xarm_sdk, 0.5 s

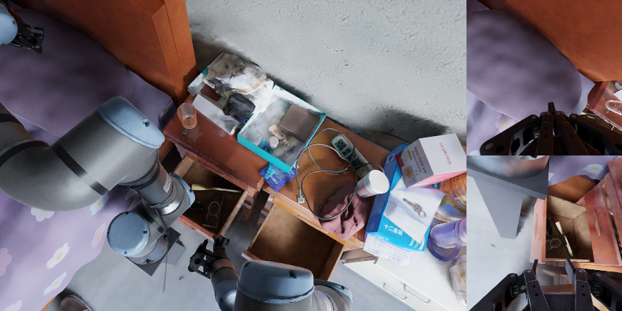R 111 117 -38, 30 46 -83, 93 6 37, 52. L 272 806 362, 20 11 -97, 59 -81 3, 0. Camera 65 1 1072, 31 20 -93, 54 -84 0
right.set_servo_cartesian([110.7, 117.5, -38.0, 156.0, -24.2, 104.1])
right.set_gripper_position(506)
left.set_servo_cartesian([272.1, 805.8, 361.6, 178.5, -12.9, 36.4])
left.set_gripper_position(4)

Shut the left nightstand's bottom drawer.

right.set_servo_cartesian([101.1, 147.9, -94.5, 152.0, -25.5, 98.6])
right.set_gripper_position(503)
left.set_servo_cartesian([272.3, 805.9, 361.6, 178.4, -12.8, 36.3])
left.set_gripper_position(0)
